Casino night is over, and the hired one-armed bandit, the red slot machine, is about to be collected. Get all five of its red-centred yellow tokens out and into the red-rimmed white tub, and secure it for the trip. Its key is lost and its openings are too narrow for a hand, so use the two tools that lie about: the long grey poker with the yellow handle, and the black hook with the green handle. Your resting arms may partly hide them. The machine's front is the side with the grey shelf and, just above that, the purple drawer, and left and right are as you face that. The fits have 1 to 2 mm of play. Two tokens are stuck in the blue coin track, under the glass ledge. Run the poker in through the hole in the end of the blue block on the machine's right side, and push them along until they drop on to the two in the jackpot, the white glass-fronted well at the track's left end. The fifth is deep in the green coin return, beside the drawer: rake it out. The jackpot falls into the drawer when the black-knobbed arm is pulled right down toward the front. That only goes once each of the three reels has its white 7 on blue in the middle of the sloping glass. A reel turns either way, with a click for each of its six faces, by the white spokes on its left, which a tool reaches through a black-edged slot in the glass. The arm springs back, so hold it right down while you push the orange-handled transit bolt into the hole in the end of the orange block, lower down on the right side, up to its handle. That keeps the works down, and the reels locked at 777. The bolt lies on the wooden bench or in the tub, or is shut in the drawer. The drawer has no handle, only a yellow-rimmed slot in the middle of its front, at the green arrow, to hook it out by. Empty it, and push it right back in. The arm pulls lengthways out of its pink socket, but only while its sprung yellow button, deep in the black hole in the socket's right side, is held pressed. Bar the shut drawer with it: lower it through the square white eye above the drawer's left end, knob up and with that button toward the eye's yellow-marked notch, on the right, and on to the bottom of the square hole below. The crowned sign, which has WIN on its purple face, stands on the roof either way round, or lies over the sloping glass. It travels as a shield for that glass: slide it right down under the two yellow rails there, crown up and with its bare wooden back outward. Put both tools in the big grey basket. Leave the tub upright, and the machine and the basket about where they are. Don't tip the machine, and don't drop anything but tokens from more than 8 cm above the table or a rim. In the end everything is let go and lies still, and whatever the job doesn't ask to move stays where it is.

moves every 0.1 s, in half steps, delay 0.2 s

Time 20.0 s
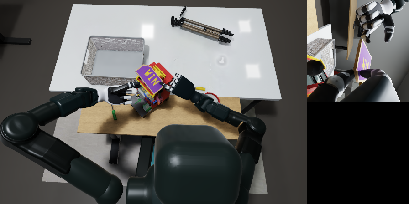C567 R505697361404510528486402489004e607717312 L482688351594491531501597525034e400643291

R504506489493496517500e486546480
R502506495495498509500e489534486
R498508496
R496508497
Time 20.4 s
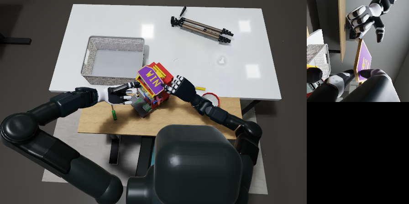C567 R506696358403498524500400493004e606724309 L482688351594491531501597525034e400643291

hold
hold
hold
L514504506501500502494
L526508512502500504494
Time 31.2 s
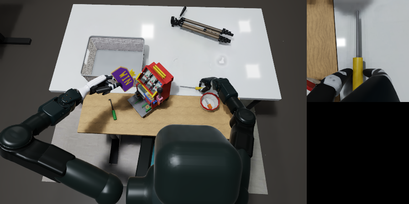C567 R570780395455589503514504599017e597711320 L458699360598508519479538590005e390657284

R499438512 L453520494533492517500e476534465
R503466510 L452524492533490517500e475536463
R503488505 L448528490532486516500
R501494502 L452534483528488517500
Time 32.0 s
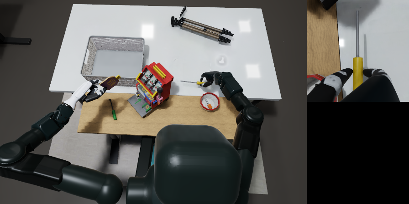C567 R570767397455589505514502599017e601704320 L441705358591519537466482592005e383668272

R499496503 L459546475525484519500
R499494503 L462542476526484521500
R499494503 L466540476525484519500
R499496503 L468540476525484519500
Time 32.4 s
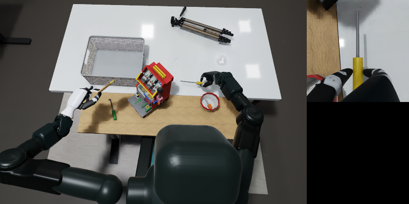C567 R570767397455589505514502599017e601704320 L434712355584522550462457582005e381672268

R501496502 L473542476524484522500
R498496501 L476544474524484522500
R498496501 L479542475523484520500e489570459
R499494503 L473548473522482518500
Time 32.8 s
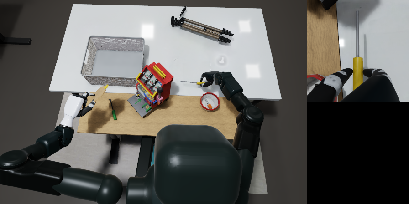C567 R570767397455589505514502599017e601704320 L427717351574522563462437568005e381675267

R499494503 L477544476512486512500
R501496502 L474544475511484513500
R501496502 L475538476513484514500
R501494502 L481532478514486511500
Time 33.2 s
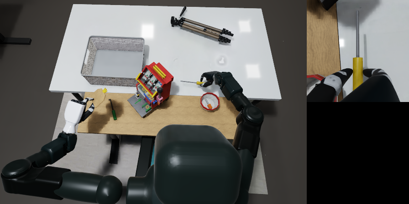C567 R570767397455589505514502599017e601704320 L424722348565521573466421552005e379688260

R499494503 L486524485506492504500
R499494503 L488518490504494503500
R499494503 L491512491508494507500e507536472
R499496503 L491510491511492508500e507544470
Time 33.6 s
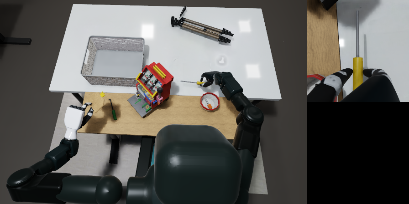C567 R570767397455589505514501599017e601704320 L421727345558520579469416544005e380697254

R499496503 L488518490507490505500
R499496503 L490520489507492505500
L492512493510494506500
L496506495506496504500e508528480
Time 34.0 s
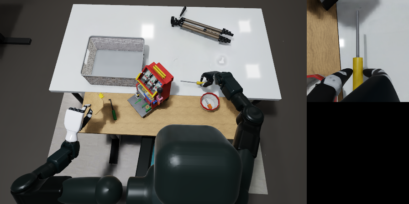C567 R570767397455589505514501599017e601704320 L420729344553518583472411537005e381703250

Le506520484
hold
hold
hold
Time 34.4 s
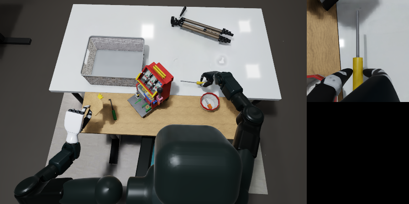C567 R570767397455589505514502599017e601704320 L419730343550516585473409533005e382707247

hold
hold
hold
hold
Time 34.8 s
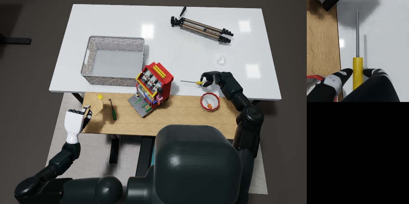C567 R570767397455589505514502599017e601703320 L419730343550515585473409533004e382707247

R498472463483500502490
R494442427468498502490
R499430434474500506490
R508434447480504510490
R514456451481506507490
R514466446480510510490
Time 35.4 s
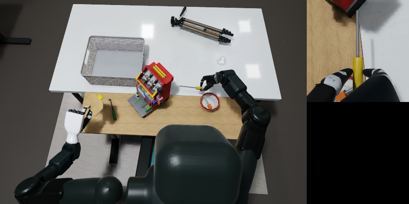C567 R567759383451586487514522596017e606698319 L419730343551515585473409533004e382707247

R509466440478512515490
R513476454484508512490
R514484451482510513490e536470478
R507486437475514517490e540470472
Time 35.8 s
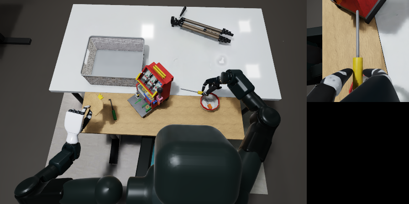C567 R567752372442579478516538591017e612695315 L419730343551515585473409533004e382707247

R517484461486512507490
R510482462487514511490
R500486440479516517490
R509492460486510509490
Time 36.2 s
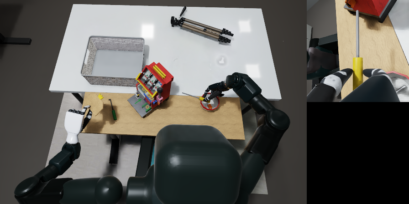C567 R566750361432567471518553583017e618691311 L419730343551515585473409533004e382707247

R508486467490512507490
R490486452483518515490e519448480
R498492463487510506490
R493488472491512504490
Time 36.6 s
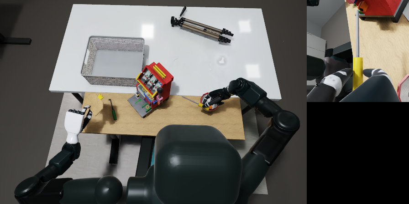C567 R563749349422554469518567572017e622684308 L419730343551515585473409533004e382707247

R472488460484518512490
R482498458486510507490
R476504465488512503490
R457502463483518506490e486468509
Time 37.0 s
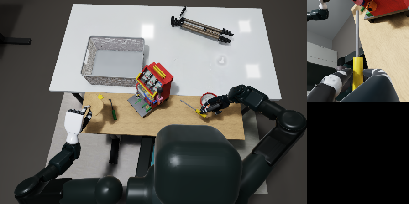C567 R559748340415544471519577561017e624678305 L419730343551515585473409533004e382707247

R456502459484512503490
R447500474489510501490
R435504476488512497490
R430512470487510495490
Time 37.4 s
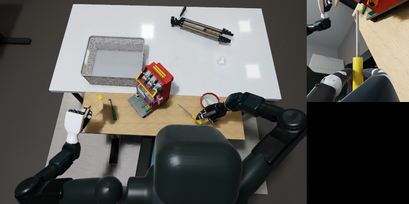C567 R552748333410538478523584548017e623674306 L419730343551515585473409533004e382707247

R447504479492502497490
R447506483493502495490e450478535
R444512490493508490490e441476540
R435506489496502491490
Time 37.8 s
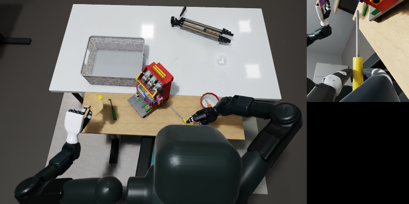C567 R541750329409537482528588538017e616672311 L419730343551515585473409533004e382707247

R441502489497500495490
R462506490497500495490
R470504497e449474523
R476504505500500496490e444468523
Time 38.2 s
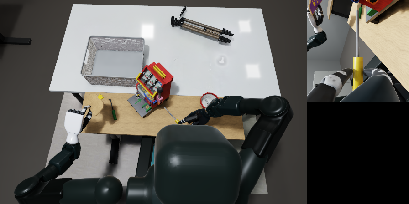C567 R532751328410541486535588532017e608669317 L419730343551515585473409533004e382707247

R475498508
R474494510504498498490
R482502509
R483504506501500497490e453476514
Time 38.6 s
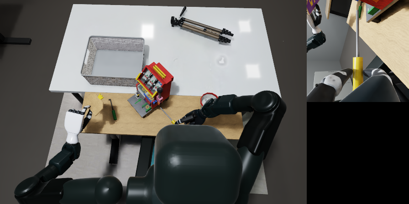C567 R527752327410542486536588530017e601666320 L419730343551515585473409533004e382707247

R484502508498500496490e444470514
R483498506
R483494506
R494498501
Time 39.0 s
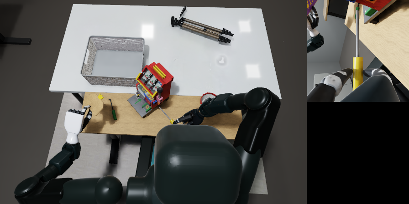C567 R524753328411543487538588528017e594663322 L419730343551515585473409533004e382707247

hold
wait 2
R497500508502500499490
R495500512504500500490
R494500514
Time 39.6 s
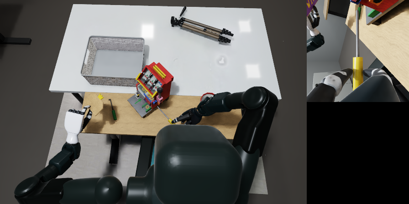C567 R523752329411543486538588530017e592662323 L419730343551515585473409533004e382707247

R493500512e478490504
R494498514e476490505
R490498512504496500490
R493498508
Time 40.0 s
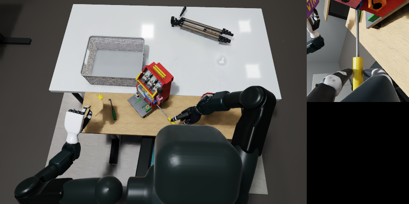C567 R522752331411543487538587530017e590662323 L419730343551515585473409533004e382707247

hold
hold
hold
R497500504
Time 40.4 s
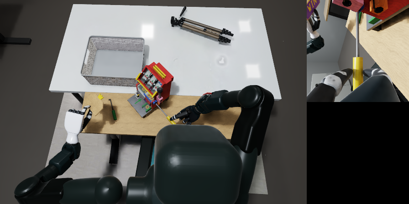C567 R521752333411543487538587532017e588661324 L419730343551515585473409533004e382707247

R493498508
R492500511
R491500509
R493500504
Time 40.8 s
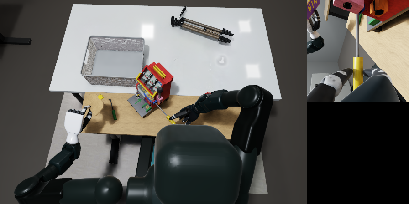C567 R520752334411543487537587533017e587661324 L419730343551515585473409533004e382707247

hold
hold
hold
R490498512
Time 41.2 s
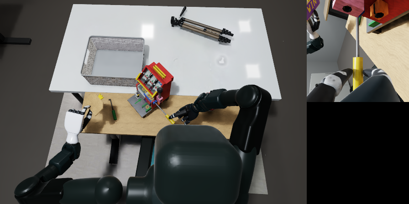C567 R520752335411543487537587533017e586662324 L419730343551515585473409533004e382707247

R478498524
R473500531
R470500530
R470502530e453502509
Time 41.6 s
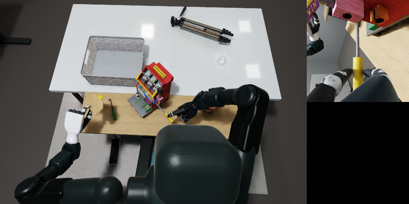C567 R517752338411544487538587532017e584662325 L419730343551515585473409533004e382707247

R470502530e451502508
R472502529
R474500524
R482500518
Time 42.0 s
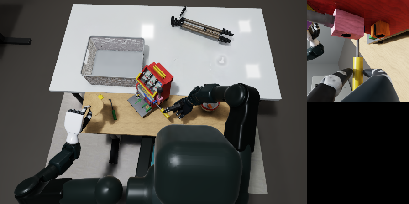C567 R513752343411543487537587532017e577663327 L419730343551515585473409533004e382707247

R489502510
R491502509
R491502509e479500502
R489500510e476500501
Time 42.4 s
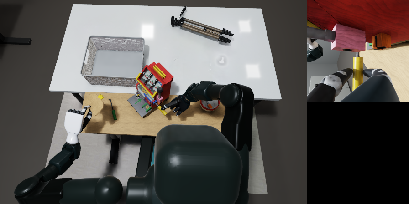C567 R509751347411544487538586533017e572664328 L419730343551515585473409533004e382707247

R487502511
R486500513
R490500507
R496502502
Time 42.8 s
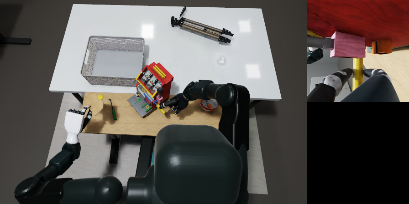C567 R507751349411544487538587533017e569664328 L419730343551515585473409533004e382707247

hold
hold
hold
hold
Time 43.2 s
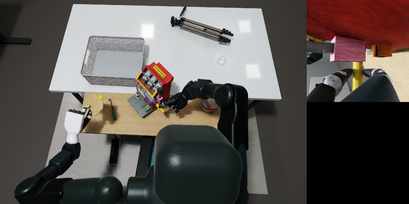C567 R507752350411544487538586533017e569664328 L419730343551515585473409533004e382707247

hold
R515500481
R531500463
R544498445
R551496440
R542496459
R542494459
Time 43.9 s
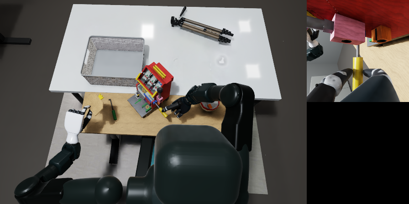C567 R512752343411543487537587533017e574662327 L419730343551515585473409533004e382707247

R547496455e567492483
R546496458e569496482
R538488468504490500490
R535488472510476497490
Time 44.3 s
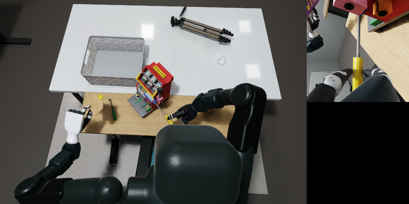C567 R519752333411544485537587533017e582659325 L419730343551515585473409533004e382707247

R523482482513470496490
R513478494515466495490
R508478498515464495490
R508480498516464492490e488478495
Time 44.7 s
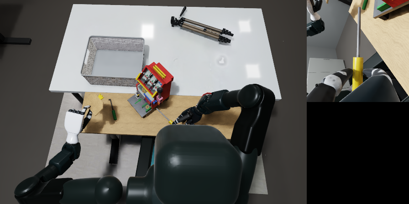C567 R524750326416546472532584544017e586657323 L419730343551515585473409533004e382707247

R506482495514462493490
R503480492513462496490
R504482494513462496490
R499478494513462496490
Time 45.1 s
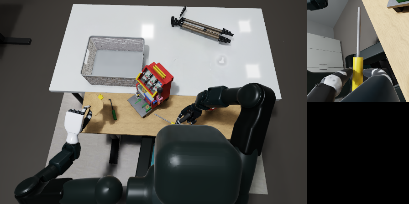C567 R527747325426552457522580556017e584653322 L419730343551515585473409533004e382707247

R499478494513462496490
R498478492513460498490
R499480489513460498490
R500482491512460497490
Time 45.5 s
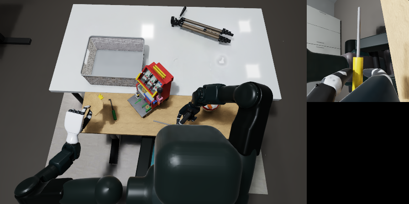C567 R528744322442557443508575566017e580649321 L419730343551515585473409533004e382707247

R499480489512460497490
R497480490512460497490e486486494
R497480490512460497490e488488495
R500484491510462497490
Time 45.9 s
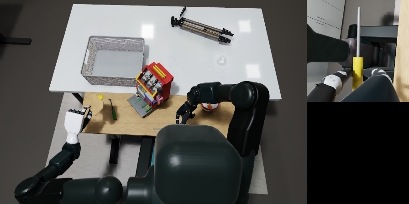C567 R529740320463563432487570571017e575645320 L419730343551515585473409533004e382707247

R503484492510462497490
R498482492511460499490
R496482493513460498490
R496482493512460497490
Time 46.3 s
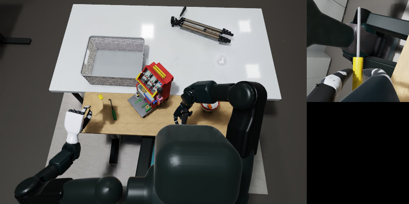C567 R530737318484568428469566569017e572643319 L419730343551515585473409533004e382707247

R496482491510458497490
R495482494510458497490e483488493
R496482495512460497490
R495484498511462499490
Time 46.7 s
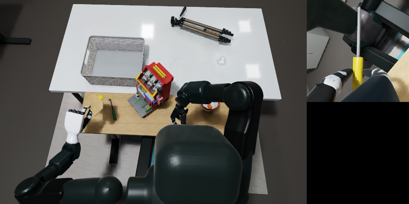C567 R530734317506573432452562562017e567640317 L419730343551515585473409533004e382707247

R495484498511460499490
R493482499513460498490
R489482501513460498490e492494497
R487480504513460498490e496500500
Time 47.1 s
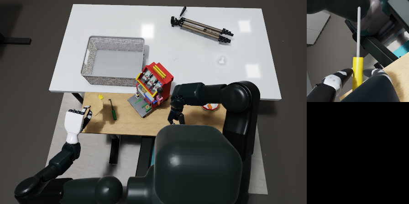C567 R529731317524577441437559551017e564638316 L419730343551515585473409533004e382707247

R487484506512462501490
R492488506513462498490
R486484507513462498490
R481480511515460499490e495502503
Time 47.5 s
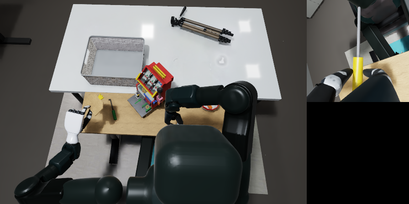C567 R527727318540581457425556536016e562636315 L419730343551515585473409533004e382707247

R480480514518460500490e501508506
R481486511514464502490
R483490515513464500490
R475484517516462501490
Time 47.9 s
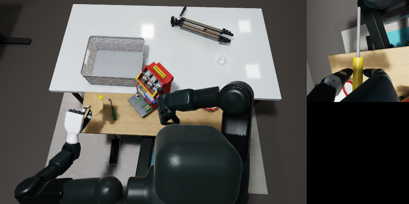C567 R523723321549585480418553520016e559635314 L419730343551515585473409533004e382707247

R471482518518464500490
R469480519518464500490e488500499
R465482519521462501490e489504501
R466486521519464502490
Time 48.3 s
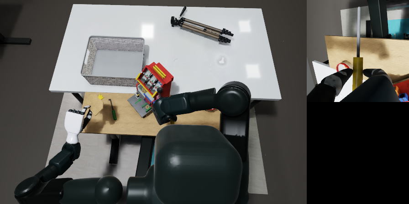C567 R519721325552585499415552507016e557635313 L419730343551515585473409533004e382707247

R468486520518466500490
R464484522521466501490
R461484521521466501490
R459484520523466502490
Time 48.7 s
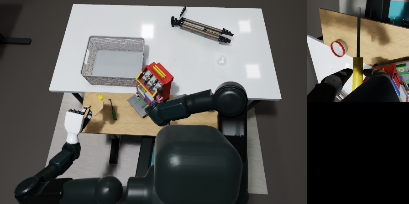C567 R512717330549584525415552493016e555635313 L419730343551515585473409533004e382707247

R457472525529464499490e473474473
R454478520525464501490
R455484522523468502490
R454488520523468502490e474486479
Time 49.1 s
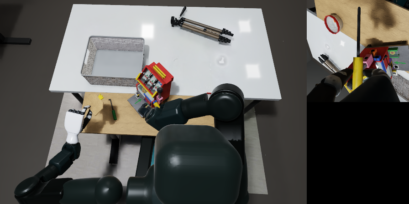C567 R503713336538577552418554480016e550630308 L419730343551515585473409533004e382707247

R454488520523468502490e470482475
R455482522527468500490
R452484521527470500490
R456494519527470500490e468496484
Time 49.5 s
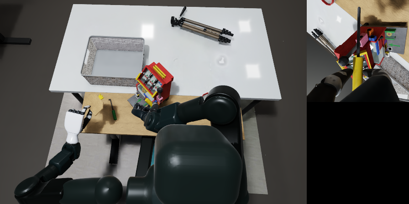C567 R493709341522566572423557472016e546629306 L419730343551515585473409533004e382707247

R456498519527470500490e464494480
R455494517526470498490
R452494515527470500490
R460500517525472501490
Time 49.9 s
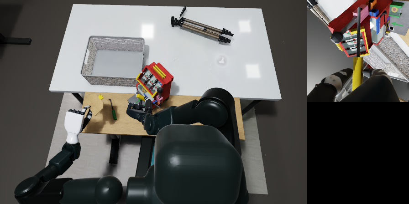C567 R486707346508552585428561469016e541629304 L419730343551515585473409533004e382707247

R478508509513482500490e472502489
R484510508511486499490e472502487
R474498506516482497490
R472498507515484499490
